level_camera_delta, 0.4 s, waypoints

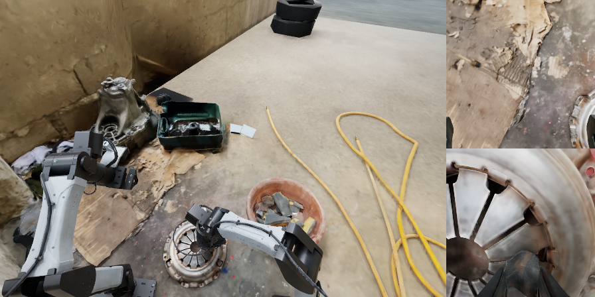R -32 819 259, -13 99 6, 98 12 17, 25. L -335 578 387, 5 89 45, 99 1 -12, 98. Camera 882, 2 73 68, 100 -3 0

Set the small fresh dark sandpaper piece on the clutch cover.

R495507497501499502498 L500500500
